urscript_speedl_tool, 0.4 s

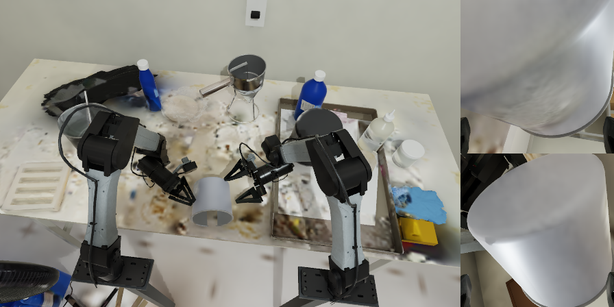R 29 795 400, -90 25 -36, 38 85 -36, 96. L -109 814 369, 77 34 -54, 19 -93 -31, 97. Camera 888, 2 83 56, 100 -2 0

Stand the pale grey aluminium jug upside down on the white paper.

speedl(in_tool([0.001, -0.001, -0.003, 0.01, 0.01, 0.00]), a=5) # right
rq_move(0) # right
speedl(in_tool([0.000, 0.000, 0.000, 0.00, 0.00, 0.00]), a=5) # left
rq_move(0) # left
